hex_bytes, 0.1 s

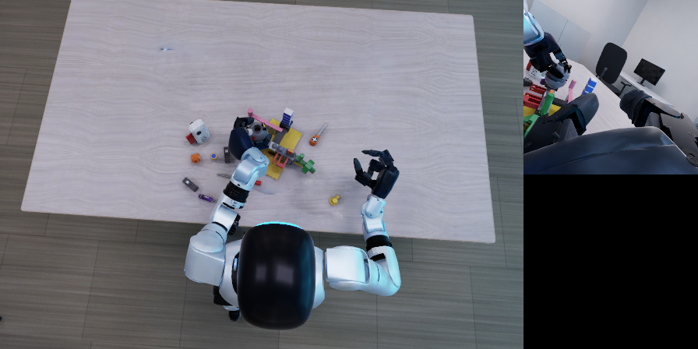R 265 806 241, -75 -13 65, 62 -50 61, 21, tips -17 75 127, -15 104 125, -51 51 53. L -6 877 347, 58 52 63, -74 2 67, 57, tips 7 49 128, 7 116 135, 43 43 56. Camera 996, 0 97 23, 100 0 0

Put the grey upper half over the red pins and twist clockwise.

800800800800800800B7E80080080080080080080080080080C807806809806805D9A800800800800800800800800800
